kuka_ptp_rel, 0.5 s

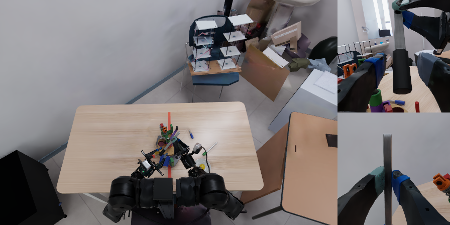R joints -11 32 -37 104 62 17 31, 280 -36 295, 83 48 30, 52 -43 -74, 8. L joints 10 -22 27 77 5 -16 -62, 238 23 231, 57 -71 41, -74 -66 -14, 33. Camera -131 -18 1224, 52 1 -86, -2 -100 -2

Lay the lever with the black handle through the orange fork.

R: PTP_REL {A1 -0.03, A2 -0.03, A3 0.02, A4 0.03, A5 0.00, A6 -0.06, A7 0.01}
R: GRIP(0.0)
L: PTP_REL {A1 0.17, A2 -0.16, A3 -0.07, A4 0.68, A5 -0.18, A6 0.15, A7 0.70}
L: GRIP(2.8)
